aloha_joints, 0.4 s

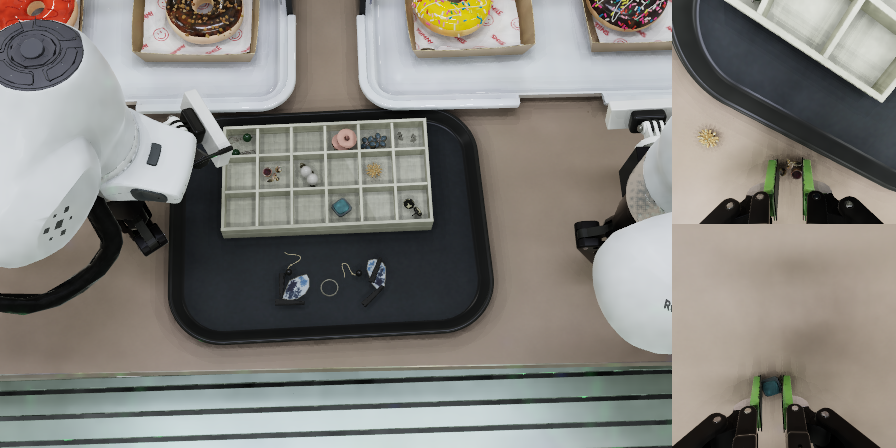R joints 9 -32 16 -172 13 142 14, 282 -300 14, 0 0 -100, -2 -100 0, 19. L joints -20 -16 -11 -157 -4 142 29, 332 215 14, 0 0 -100, -82 -57 0, 21. Camera -3 3 866, 37 0 -93, -2 -100 -1
[-0.351, -0.283, -0.198, -2.747, -0.072, 2.484, 0.498, 0.25, 0.151, -0.556, 0.284, -3.001, 0.222, 2.470, 0.252, 0.23]

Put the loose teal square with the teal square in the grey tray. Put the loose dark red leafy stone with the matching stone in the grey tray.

[-0.352, -0.331, -0.225, -2.659, -0.090, 2.348, 0.394, 0.00, 0.151, -0.633, 0.324, -2.911, 0.244, 2.303, 0.410, 0.00]
